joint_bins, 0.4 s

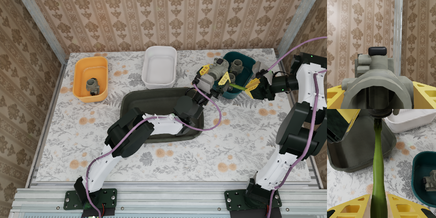R joints -25 106 96 -87 -55 -91, 352 -299 219, 23 78 -58, 93 -36 -11, 16. L joints -58 136 89 76 -16 5, 397 -183 276, 71 -54 46, -63 -78 6, 59. Camera -154 -19 956, 50 4 -86, 1 -100 -5

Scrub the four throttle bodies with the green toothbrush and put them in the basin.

142 129 129 147 129 129 0 128 128 128 128 128 128 48
